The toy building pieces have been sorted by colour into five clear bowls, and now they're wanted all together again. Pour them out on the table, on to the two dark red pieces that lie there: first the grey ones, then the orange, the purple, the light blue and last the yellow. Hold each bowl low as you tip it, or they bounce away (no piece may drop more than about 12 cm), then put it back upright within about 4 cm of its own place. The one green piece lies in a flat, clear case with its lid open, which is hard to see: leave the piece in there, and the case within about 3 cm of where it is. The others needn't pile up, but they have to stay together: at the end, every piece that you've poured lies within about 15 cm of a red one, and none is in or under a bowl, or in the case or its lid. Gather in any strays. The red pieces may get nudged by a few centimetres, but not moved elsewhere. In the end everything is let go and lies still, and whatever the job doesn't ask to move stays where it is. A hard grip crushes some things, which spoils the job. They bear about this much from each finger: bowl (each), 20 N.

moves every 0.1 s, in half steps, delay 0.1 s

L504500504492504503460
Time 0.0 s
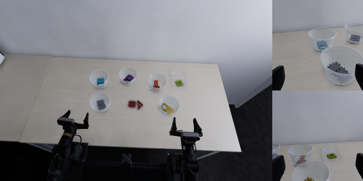C560 R570699323502500600600503498100 L425714337512524596599502487100

L509500505484506504460
L520500516471512507460
L531498525459516513472
L547502539449522516485
L539502528465512514495
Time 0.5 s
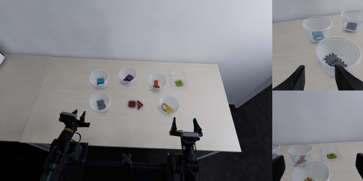C560 R570699323502500600600503498100 L428715340517542589598504480040

L546508531464510516500
L533506522475502513500
L552510536471496524500
L574516548467494530500
L598526549470488536500
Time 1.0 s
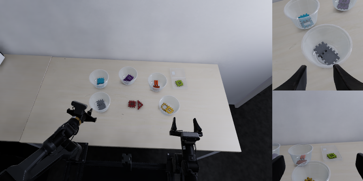C560 R570699323502500600600503498100 L438718345516565574595510471037

L612534543476484539500
L607540534486480536500
L598540529494478535500
L569532520499482526500
L544524515502488520500
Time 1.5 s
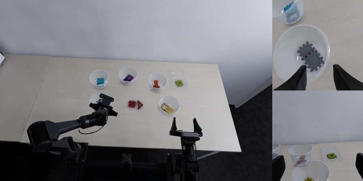C560 R570699323502500600600503498100 L463727354489578562592531477037

L519512508503492510500
L507502505503496506500
L500498504
L500496502
hold
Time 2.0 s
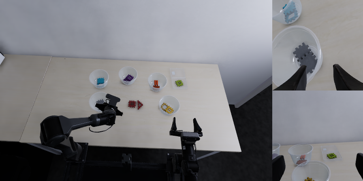C560 R570699323502500600600503498100 L465729354485577562592535479037

L500496502
hold
hold
hold
hold
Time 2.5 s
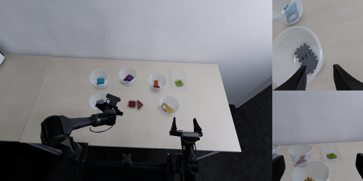C560 R570699323502500600600503498100 L465728355484576563591536480037

hold
L497512512
L495524523502498502500
L492542537
L487556548
L485562548
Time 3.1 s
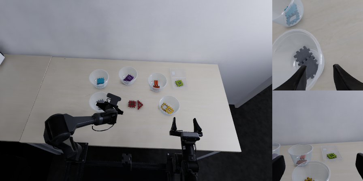C560 R570699323502500600600503498100 L465733360482575564591538481037

L483564546
L486550534
L489540525
L491524513498500498470
L493514505496500498470
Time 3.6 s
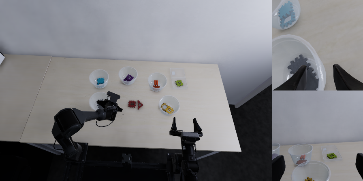C560 R570699323502500600600503498100 L463742367482575564591537481030

L494508499496500498484
L494508497
L494506497
L494506497
L495492494
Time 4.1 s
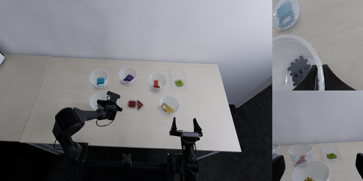C560 R570699323502500600600503498100 L463743368483575564591537480007

L495478493
L497460492
L498442496
L498444502
L498452502
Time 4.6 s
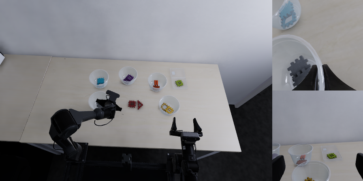C560 R570699323502500600600503498100 L462738366484577562591536479007

L498470502
L498480502
L500484502
L500484502
L500484504
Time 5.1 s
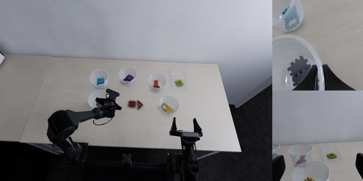C560 R570699323502500600600503498100 L462735366483577562591537479006

L500488502
L500494502
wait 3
L512494501501500492500
L524488501500498484500
L555478502498498464500
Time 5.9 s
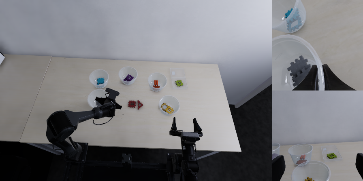C560 R570699323502500600600503498100 L463732367484576563592535481006

L579472503496498448500
L601468502496498434500
L613466503496498428500
L620464506493498424500
L622464506493496422500
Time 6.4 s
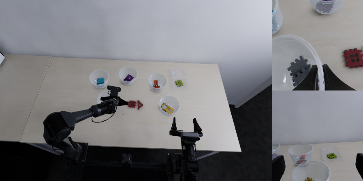C560 R570699323502500600600503498100 L481727368514579560599495484006

L620466508491496421500
L618470511491496421500
L612476513489498421500
L606480514487500421500
L592480514485502421500
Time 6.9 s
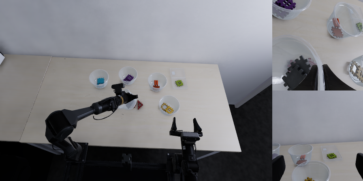C560 R570699323502500600600503498100 L503721370551565557582444491006

L582480515483502423500
L560484513481500426500
L540488514478498430500
L521492512479498438500
L511494511479496442500
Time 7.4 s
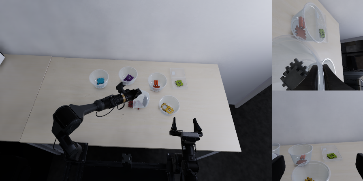C560 R570699323502500600600503498100 L514718374575540552546411501006

L501498510482496446500
L495500509482496448500
L487502510482494450500
L483502510482494450500
L479502510482494452500
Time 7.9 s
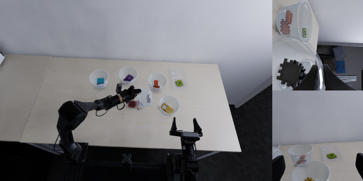C560 R570699323502500600600503498100 L513718376583522552517402513006

L477502511483494454500
L481502508485494461500
L484502504488496469500
L490502501494498481500
L492502499497498488500
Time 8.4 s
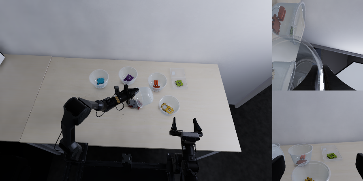C560 R570699323502500600600503498100 L510719378584506554491403524006

L496502496499500494500
L496504496
L496504496
L498504496
L498504496
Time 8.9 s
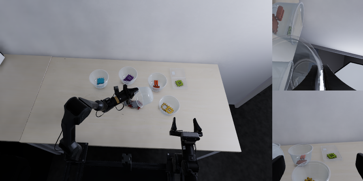C560 R570699323502500600600503498100 L510719378584504555489403524006

hold
hold
hold
hold
hold
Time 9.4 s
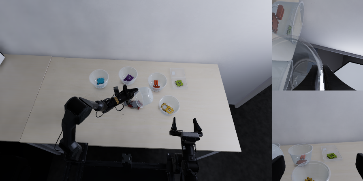C560 R570699323502500600600503498100 L510719378584504554489404524006

L496500498501500508500
L492498497504500516500
L479496492510500535500
L470492487518502552500
L459494481522502566500
L453500479525502574500
L449506478523502578500
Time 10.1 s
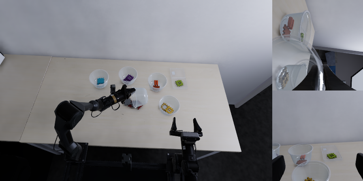C560 R570699323502500600600503498100 L503718376579525556520403515006

L445508480523502580500
L443512478522502582500
L445512478522504582500
L445508480519506580500
L446506482517506579500
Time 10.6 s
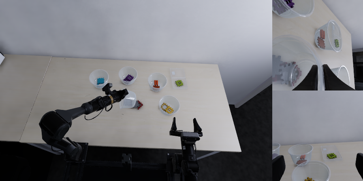C560 R570699323502500600600503498100 L491720373560553560564423505006

L442508483515508579500
L438512485513510581500
L436518487511512581500
L434522487509512581500
L433524492507514582500
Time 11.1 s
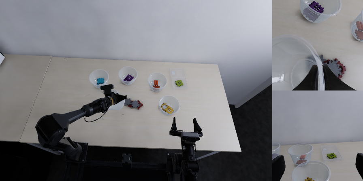C560 R570699323502500600600503498100 L478725368525575561596472495006

L431530494505516582500
L431536496505516582500
L433538496505516580500
L446542500506512566500
L454548499504510554500
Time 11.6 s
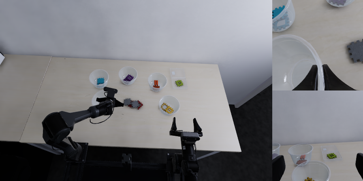C560 R570699323502500600600503498100 L466733367493579561596522483006

L470548501504506534500
L482542502504502520500
L490530503505500509500
L496522502505502506500
L500510502
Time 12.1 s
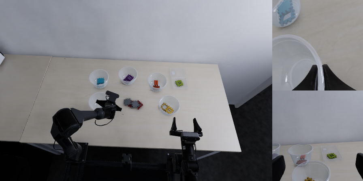C560 R570699323502500600600503498100 L462742367484577562592535481006

L500506500
L498506498500500504530
L498506498500500504530
L498504498500500504518
hold
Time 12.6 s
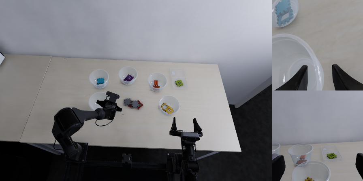C560 R570699323502500600600503498100 L462743367484577562592535481035

hold
L496498500
L494498503
L496498502
hold
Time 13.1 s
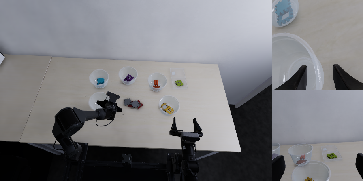C560 R570699323502500600600503498100 L462744367483576562591536481036

hold
hold
hold
R497500506492498499460 L504482500
R493498511486496500460 L506466499
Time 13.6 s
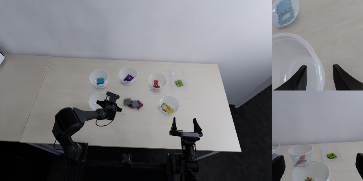C560 R570699323502500600600503498092 L462744367483576562591536481036

R485494526470490499460 L506428497
R478490539458488499472 L503396494501498492500
R471492560447484496485 L466386486500496484500
R466498574443484494495 L431392478497494476500
R458506591443484491500 L394412472499490472500
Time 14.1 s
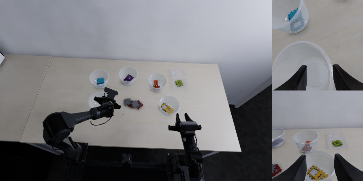C560 R566698333493530595600503506038 L458725365486576563593531482036

R453512600444486488500 L373432464501486470500
R448520609450492488500 L370446459505486469500
R447524615456498485500 L374452458510486467500
R441532618463502480500 L382456457519482470500
R439536618467506478500 L388458455523480473500
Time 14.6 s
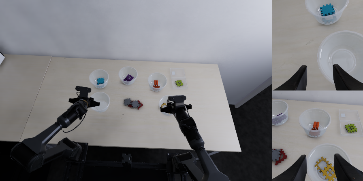C560 R555702353490561579599498514037 L431714358491577563599515496036

R435544616473510475500 L405462459528478477500
R435542614479512474500 L419462463528478483500
R432548612485516474500 L447468476525484489500
R434552610487518473500 L468472488521488494500
R438558606493518473500 L488478499516496496500
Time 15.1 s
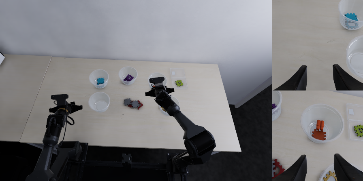C560 R538714380509575565598481509037 L411708348488569572599502515036

R441562603495518472500 L496482504512498497500
R456562592499518474500 L501484508510500497500
R467560582499516478500 L501484508510500499500
R485542558502512484500 L501484508510500499500
R497528541503508488500 L501484510510500499500
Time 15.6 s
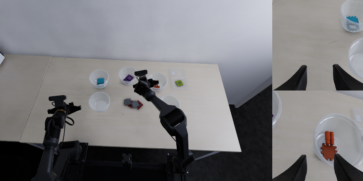C560 R526727397524575562594467502037 L410708347488568572599501516036

R504508520501506494500 L501488508508500499500
R505498509502504496500 L500492504
R507494505 L500496502
R506496503
R506496503
